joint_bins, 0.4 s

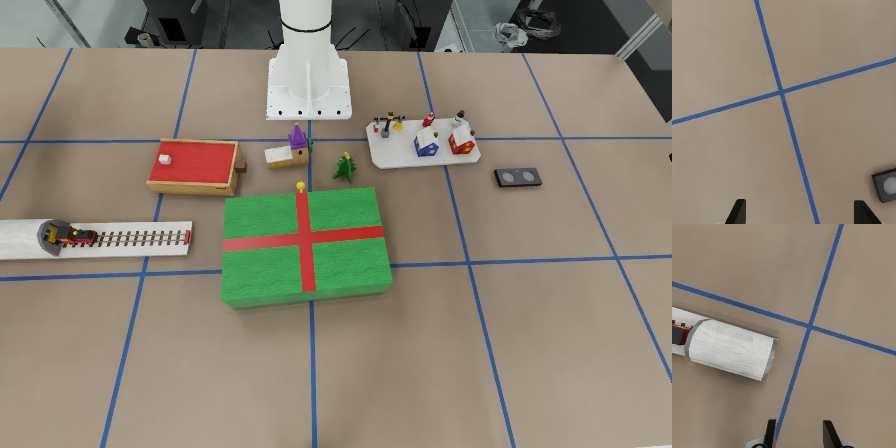R joints 86 -91 103 -97 128 -10, 487 -775 229, 0 -10 -99, 28 -95 10, 43. L joints -88 -86 -100 -90 -135 11, 477 800 235, 4 2 -100, -28 -96 -3, 88. Camera 804 7 707, -41 7 -91, 6 100 5

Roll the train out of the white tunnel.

126 127 131 133 133 115 127 134 135 118 124 127 138 255
